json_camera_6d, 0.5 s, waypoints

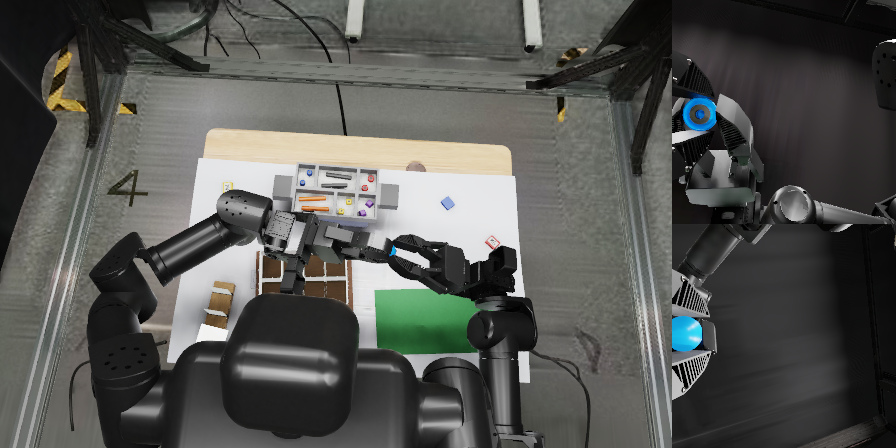R 111 51 1011, -88 -31 -36, 12 -87 47, 28. L 98 50 1019, 91 11 -39, 30 48 83, 28. Camera 1252, 1 -32 -95
{"right": {"position": [0.111, 0.051, 1.011], "rotation": [0.463, -0.372, -0.804, 0.115, -0.875, 0.471], "gripper": 0.028}, "left": {"position": [0.098, 0.050, 1.019], "rotation": [-0.276, 0.872, -0.403, 0.298, 0.477, 0.827], "gripper": 0.028}}

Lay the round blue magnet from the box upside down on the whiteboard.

{"right": {"position": [0.111, 0.052, 1.010], "rotation": [0.463, -0.372, -0.804, 0.115, -0.875, 0.471], "gripper": 0.015}, "left": {"position": [0.098, 0.049, 1.019], "rotation": [-0.279, 0.871, -0.404, 0.302, 0.479, 0.824], "gripper": 0.050}}
